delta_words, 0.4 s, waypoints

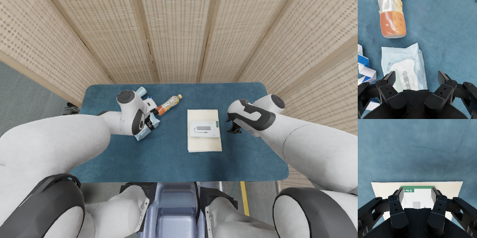R 302 773 242, -25 97 0, -1 0 -100, 55. L -189 771 264, 5 100 2, 56 -1 -83, 85. Camera 870, 0 94 35, 100 0 0

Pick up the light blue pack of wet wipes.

R right 0 tipaway 0 L left 37 down 5 away 4 tipnear 1 ccw 5 tipleft 2 close 1
